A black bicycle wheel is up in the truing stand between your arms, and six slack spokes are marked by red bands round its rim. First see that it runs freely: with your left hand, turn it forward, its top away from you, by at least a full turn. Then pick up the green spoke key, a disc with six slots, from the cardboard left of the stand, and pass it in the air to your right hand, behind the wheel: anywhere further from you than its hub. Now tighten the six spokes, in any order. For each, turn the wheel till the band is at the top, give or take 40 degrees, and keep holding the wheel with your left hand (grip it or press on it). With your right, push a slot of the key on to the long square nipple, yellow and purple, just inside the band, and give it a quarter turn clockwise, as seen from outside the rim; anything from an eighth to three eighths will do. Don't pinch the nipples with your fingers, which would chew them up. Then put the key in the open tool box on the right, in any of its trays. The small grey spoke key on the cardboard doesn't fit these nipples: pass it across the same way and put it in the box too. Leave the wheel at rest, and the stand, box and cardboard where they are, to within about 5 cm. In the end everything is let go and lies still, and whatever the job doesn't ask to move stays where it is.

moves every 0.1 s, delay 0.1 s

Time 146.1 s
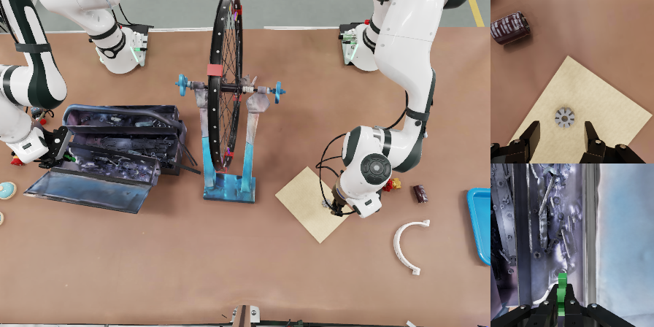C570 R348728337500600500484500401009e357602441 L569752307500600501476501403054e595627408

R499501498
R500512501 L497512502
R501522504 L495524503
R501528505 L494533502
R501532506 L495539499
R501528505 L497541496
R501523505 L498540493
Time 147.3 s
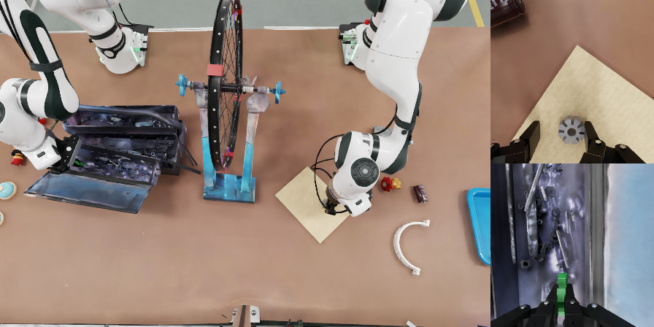C570 R348741336499600501484501401009e358605433 L568765310500600502477502403054e593632405

R501500505499499499513 L498506491
R500500506500499499513 L498506492
R500500506500500500505 L499505494
R500498505 L499504496
R501497503
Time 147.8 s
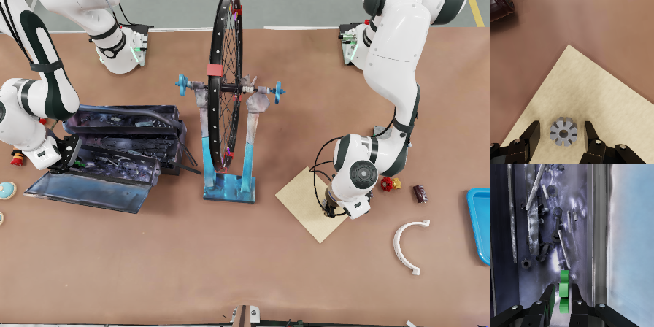C570 R348741337500600501484501401022e358605433 L567767308500600501476501403054e592634404

R501496503
R501496502 L501498501
R500496502 L501498502
R500498502 L501498502
R499499501 L501498502
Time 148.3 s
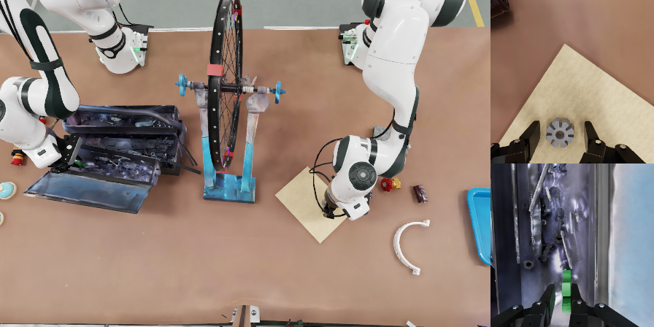C570 R348741337500600500484500401022e358605434 L567767307500600500476500403054e592634404

L501498502
L501498502
L501498502
L501498502
L501498502
L501498502
L501498502
L501498502
L501498502
L501499503
L501499503
L501499503
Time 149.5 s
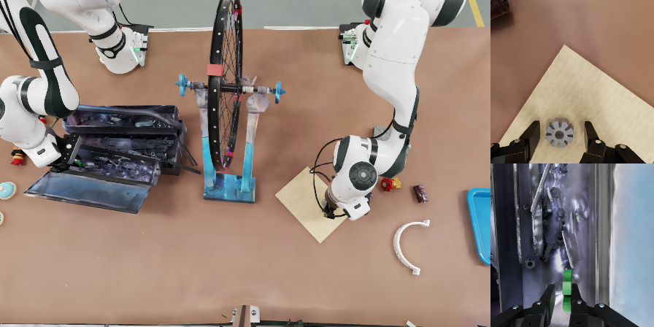C570 R348740338500600500484500401022e358605434 L567767307500600500476500403054e592634404

L501500503
L501500503
L500500503
hold
hold
hold
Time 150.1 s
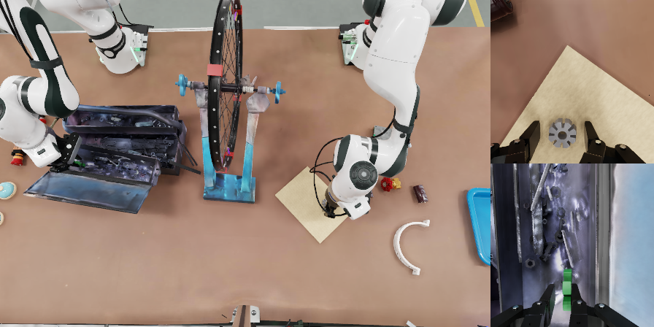C570 R348740338500600500484500401022e358605434 L567767308500600501476501403054e592634404

hold
hold
L499500500500501500460
L499500500500501500460
L500500500500500500460
L500500500500500500461
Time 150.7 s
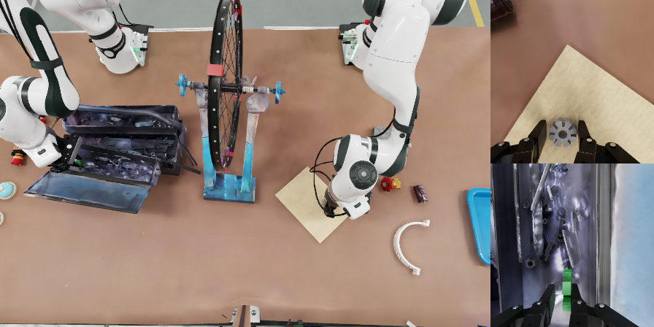C570 R348741338500600500484500401022e358605434 L567767308500600501476500403035e592634404

L500501500500500500469
L500501500500500500469
L500501499500500500469
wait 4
R501473500 L500473500
R501446500 L500446501
R514423501502504497500 L499422508500499502490
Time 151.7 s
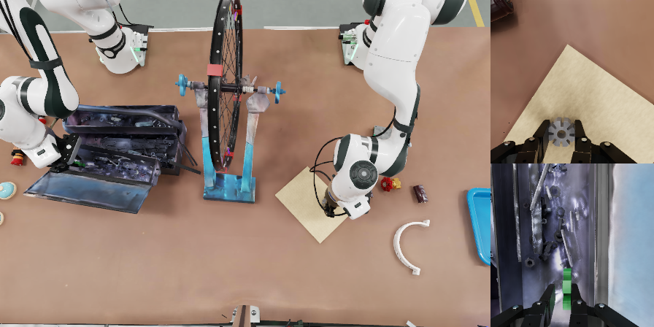C570 R347739337499600501484501401022e358604435 L567765308500600501476501403031e593632405

R527409503502508494500 L499406516500498504490
R544410506504513492500 L499404528500497507490
R558419507505516490500 L500408538501496509490
R569429506507519487500 L500414544501495510490
R575435503508520485500 L499417545501495511490
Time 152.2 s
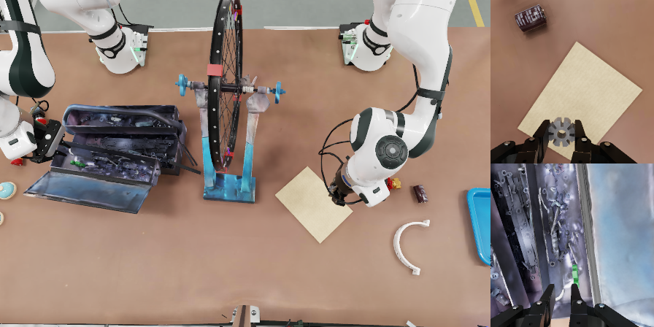C570 R357709337504600507470508405022e357601446 L565732313492600501477499403031e600616418

R576437501508520485500 L498418544501494511490
R575437500508520485500 L497418543501494512490
R575435500508520485505 L497418541501494512490
R575434500509520484505 L497417540501494512490
R575434499509520484506 L494417538501493511490
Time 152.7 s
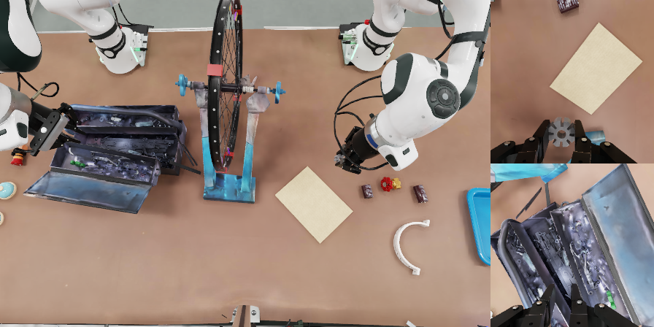C570 R382685339521597514447523418024e359601448 L562701329476597503481498402031e612603438

R575434498509520484500 L491417535501493511490
R576435496509520484500 L481419531501493512490
R576435496509520485500 L471421527501493512490
R576435496509520485500 L459425520502493511490
R576434496509520485500 L449428513502493511490
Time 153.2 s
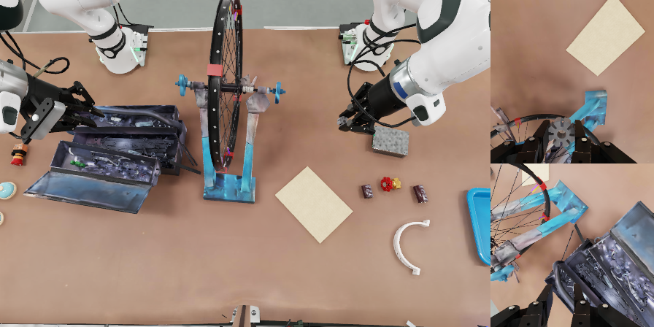C570 R406661339539591515431540439028e361601447 L556671342460592503487498401031e621598453

R575433496509519484500 L438434503502493510490
R575432497509519484500 L430440496502493510490
R574432497510519484500 L423448490502494509490
R574431498510519484500 L419455484502494508490
R574430497509519484505 L415461477502494508490
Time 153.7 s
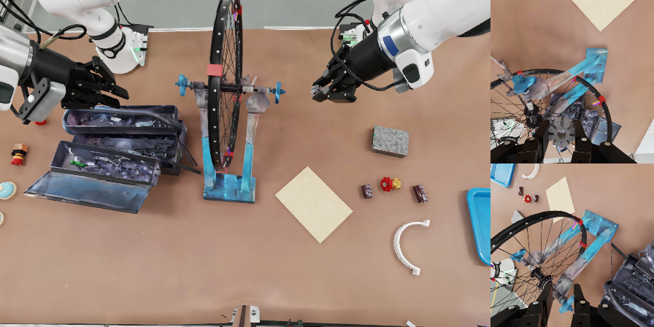C570 R431637339556582512425556466028e363601445 L533647349447585502493498400031e620598456

R575430496509520484505 L412463472502494508490
R578432495508520484506 L409464469501494508490
R580435495508520484500 L408463469501494508490
R582467495506514487500 L408462469501494509490
R584497496504509489500 L407461470501494509490
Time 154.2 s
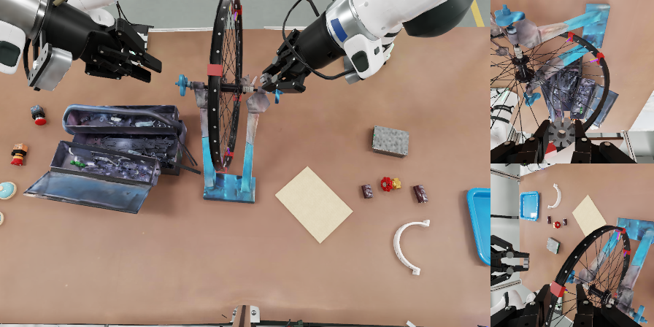C570 R456615339568573503427568493033e367602443 L503634346438579502496500400031e609601445

R563509496503504492500 L433471472501494507490
R540509496502502493500 L457482475501495505490
R518502497501501495500 L479490478500496503490
R507493498500501495500 L491492481500496502490
R505489501499501495500 L495492485500496502490
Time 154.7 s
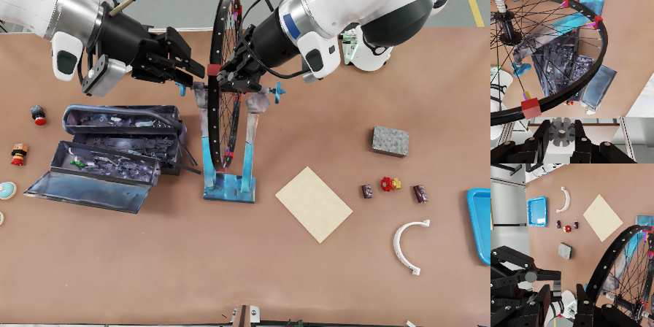C570 R473619338571570502430571499033e371604439 L484628342434575501498500400031e599606435

R505488501499501495500 L496493487501496502490
R505490502499500495500 L496495487500497501490
R503493503499500496500 L496498490
R502497503 L497499493
R501501503 L498500497
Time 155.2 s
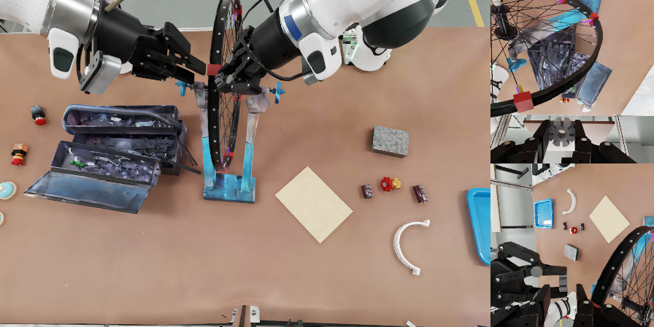C570 R474615338574567501433574500033e371604440 L483626339433574500501501400031e598608433

R500504503
R500505502
R499504502 L502500502
R499502501 L502500502
L502501502
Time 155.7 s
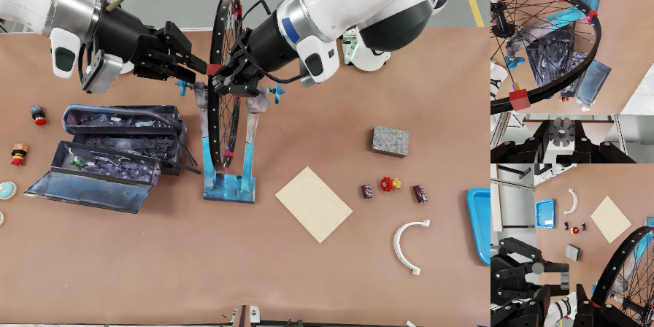C570 R474616338575567501433575499033e371603441 L482626338433574500501501400031e597608432

L502501501
L502501501
L503501501
L503501501
L502501501
L502501502
L502500502
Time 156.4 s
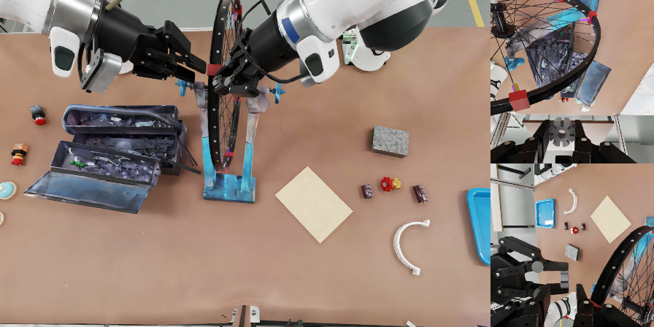C570 R474616339575567501433575499033e370603441 L482626338433574499501500400031e597608432

L502500502
L502500502
L501501502
L501501502
L501502502
L501502501
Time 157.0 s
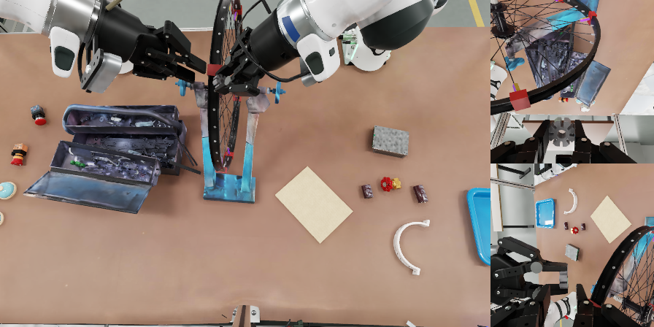C570 R474616339575567501433575499033e370603441 L482626339433574499501500400031e598608432

hold
hold
hold
hold
hold
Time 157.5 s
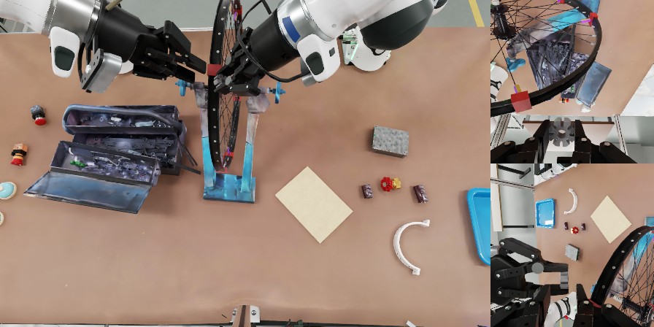C570 R474616339575567501433575499033e370603441 L483626339433574499501501400031e598608433

R508508501
R515516502
R522522502
R526525502
R520519501
R512511500
R505504499
